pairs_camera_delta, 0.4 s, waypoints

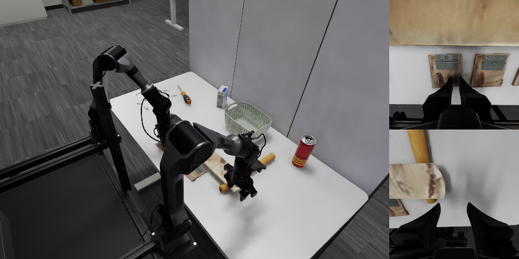R 153 222 902, -2 74 67, 57 56 -61, 56. L -125 73 1139, 1 75 67, 60 53 -60, 12. Camera 840, 1 -74 -67

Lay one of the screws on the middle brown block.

R: position x=+0 y=+0 z=+0 rotation rx=+0.0 ry=+0.0 rz=-0.1 grip=-1 | L: position x=-2 y=-40 z=-34 rotation rx=+0.0 ry=-0.4 rz=+1.0 grip=-1
